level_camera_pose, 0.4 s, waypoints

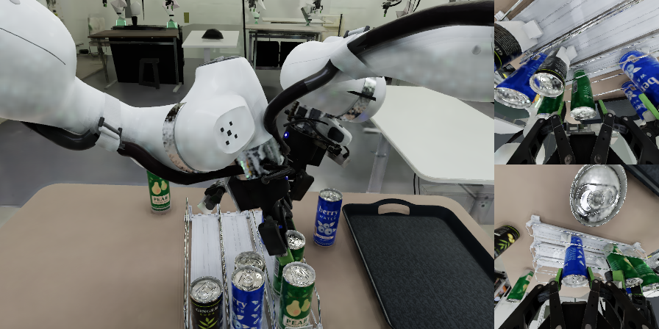R 64 420 623, -34 93 -16, 42 0 -91, 53. L 86 427 486, 37 93 -7, 19 0 98, 68. Camera 554, 1 47 88, 100 -2 0
R516605406466593484542500409053 L522607372537593493519500598068

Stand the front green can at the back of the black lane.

R516605406466593484542500409012 L522597370537593492519501598067
